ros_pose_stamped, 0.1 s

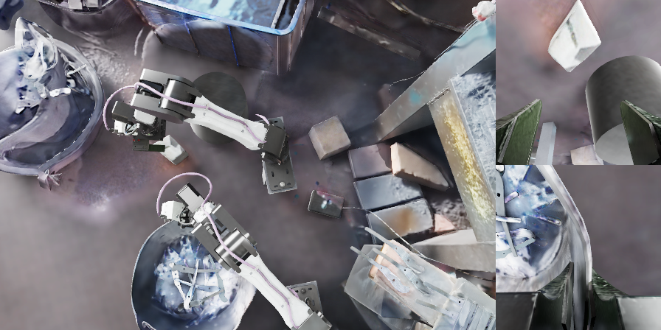R -271 105 156, -41 -2 -91, 24 96 -13, 12. L -343 410 224, -18 5 -98, 19 98 2, 87. Camera -121 0 1571, 3 19 -98, 98 -18 0
right_pose: {position: {x: -0.2710, y: 0.1051, z: 0.1563}, orientation: {x: -0.131, y: -0.969, z: 0.037, w: 0.206}}
right_gripper: {position: 0.0123}
left_pose: {position: {x: -0.3433, y: 0.4095, z: 0.2238}, orientation: {x: -0.092, y: -0.991, z: -0.018, w: 0.091}}
left_gripper: {position: 0.0870}

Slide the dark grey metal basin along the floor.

right_pose: {position: {x: -0.2655, y: 0.1588, z: 0.1751}, orientation: {x: -0.116, y: -0.968, z: -0.020, w: 0.221}}
right_gripper: {position: 0.0000}
